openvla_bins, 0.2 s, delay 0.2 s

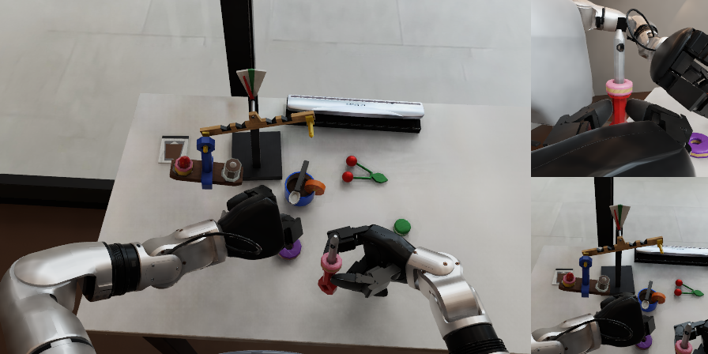R 91 135 643, -90 31 -30, -44 -62 65, 15, tips -12 67 124, -12 90 121, -48 37 56. L -7 70 730, 2 0 100, 100 1 -2, 48, tips 26 56 123, 28 114 129, 51 42 48. Camera 709, -1 -50 -86

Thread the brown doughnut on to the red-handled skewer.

128 128 128 128 128 128 0 128 128 128 128 128 128 128 128 128 128 129 132 129 128 127 148 128 128 128 128 128 128 128 128 128
